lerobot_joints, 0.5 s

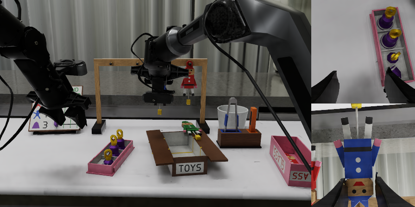R joints 34 128 -104 -75 32 -88, 570 -45 179, 91 -1 -42, 3 100 4, 30. L joints -20 91 -51 -4 23 3, 351 154 117, 50 -19 -85, -35 -94 1, 50. Camera -271 -71 323, 97 5 -25, 5 -100 0
{"right_j1.pos": 34.3, "right_j2.pos": 128.1, "right_j3.pos": -103.6, "right_j4.pos": -74.9, "right_j5.pos": 31.8, "right_j6.pos": -87.8, "right_grip.pos": 30, "left_j1.pos": -20.1, "left_j2.pos": 91.3, "left_j3.pos": -50.8, "left_j4.pos": -3.9, "left_j5.pos": 22.6, "left_j6.pos": 2.9, "left_grip.pos": 50}

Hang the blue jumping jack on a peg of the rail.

{"right_j1.pos": 34.1, "right_j2.pos": 126.6, "right_j3.pos": -103.8, "right_j4.pos": -76.5, "right_j5.pos": 33.2, "right_j6.pos": -87.5, "right_grip.pos": 19, "left_j1.pos": -20.1, "left_j2.pos": 91.3, "left_j3.pos": -50.8, "left_j4.pos": -3.9, "left_j5.pos": 22.6, "left_j6.pos": 2.9, "left_grip.pos": 50}
